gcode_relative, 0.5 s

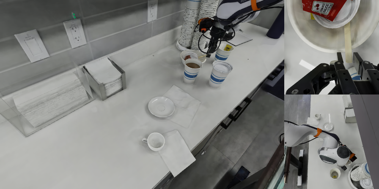R 628 -213 74, 3 3 -100, 54 -84 -1, 24. Camera 271 598 574, 52 -44 -73, -64 -77 1

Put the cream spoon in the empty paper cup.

G91 G1 X0.2 Y0.4 Z-0.3 A0.0 B0.0 C0.0 S23.9
